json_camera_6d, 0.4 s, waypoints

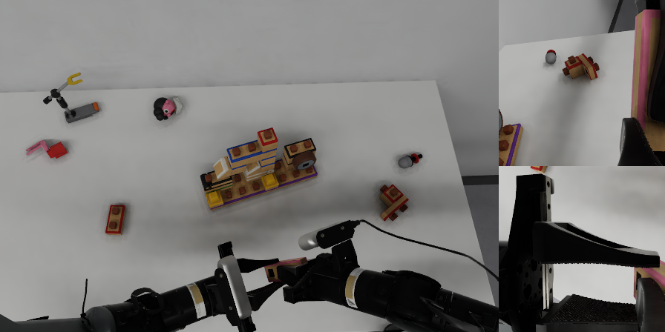R 64 172 669, -64 2 76, 76 -15 64, 15. L 42 180 680, 89 -21 40, 28 95 -13, 31. Camera 853, 1 -43 -90
{"right": {"position": [0.064, 0.172, 0.669], "rotation": [-0.124, -0.989, -0.080, 0.755, -0.146, 0.639], "gripper": 0.015}, "left": {"position": [0.042, 0.180, 0.680], "rotation": [0.349, -0.231, -0.908, 0.284, 0.950, -0.133], "gripper": 0.031}}

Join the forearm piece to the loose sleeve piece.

{"right": {"position": [0.067, 0.173, 0.672], "rotation": [-0.122, -0.990, -0.071, 0.769, -0.139, 0.624], "gripper": 0.004}, "left": {"position": [0.041, 0.180, 0.681], "rotation": [0.352, -0.241, -0.904, 0.288, 0.947, -0.141], "gripper": 0.023}}
